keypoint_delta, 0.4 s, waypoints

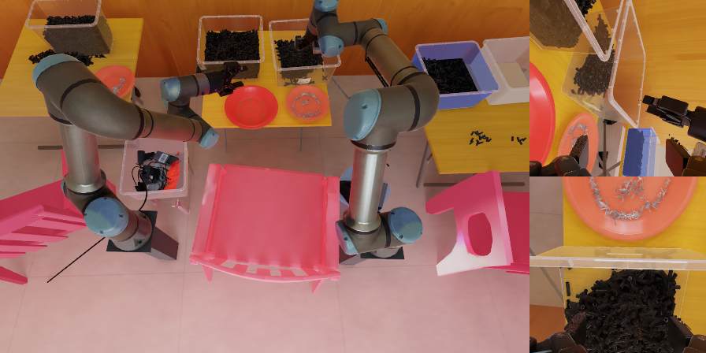R 205 930 974, -3 96 29, -99 1 -11, 74. L -64 895 802, 78 34 53, 28 -94 19, 70. Camera 1120, 2 92 39, 100 -2 0

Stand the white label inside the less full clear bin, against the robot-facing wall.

R499499500505499501496499500 L500500500502496500499504499
